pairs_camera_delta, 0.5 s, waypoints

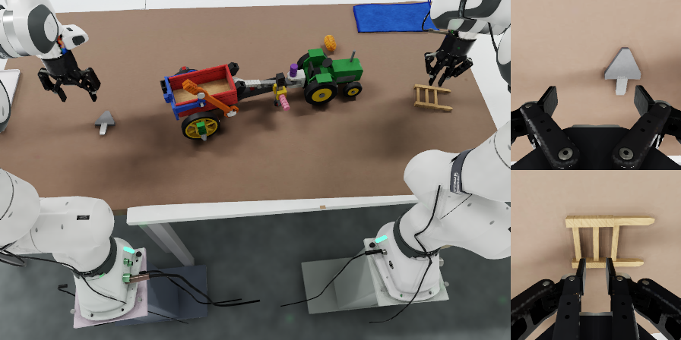R 558 -274 1075, -3 60 80, 98 16 -8, 25. L -513 -205 1019, 0 60 80, 100 0 0, 86. Camera 914, 0 -44 -90

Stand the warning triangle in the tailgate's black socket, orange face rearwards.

R: position x=+0 y=+0 z=+0 grip=+1 | L: position x=+33 y=+12 z=+1 rotation rx=+0.3 ry=-0.2 rz=+0.3 grip=+1
